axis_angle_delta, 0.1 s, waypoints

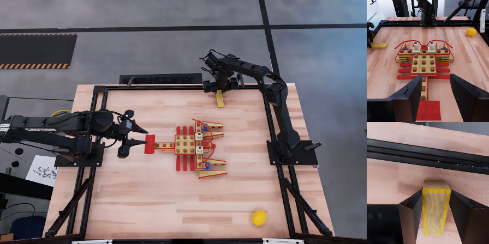R 334 -181 27, -1 0 -100, 13 -99 0, 31. L -2 163 238, -2 -86 -50, -100 1 1, 36. Camera -301 15 1024, 42 0 -91, -1 -100 0

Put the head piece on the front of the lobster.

right position: -0.5 0.2 2.7; rotation: 0.59 -0.64 -0.49 0.5; gripper: 0.0
left rotation: 0.94 -0.35 -0.03 0.9; gripper: 3.7
